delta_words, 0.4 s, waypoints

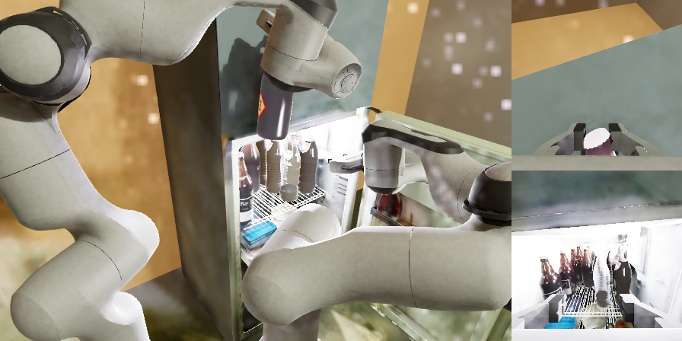R 265 468 949, -61 28 74, 79 8 61, 59. L 73 81 867, -32 -22 92, 80 45 39, 26. Camera 745, 0 47 88, 100 0 0

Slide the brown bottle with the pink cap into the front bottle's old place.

R up 1 away 1 tipaway 0 close 1 L right 28 up 8 near 16 tipaway 2 cw 4 tipleft 2 close 26
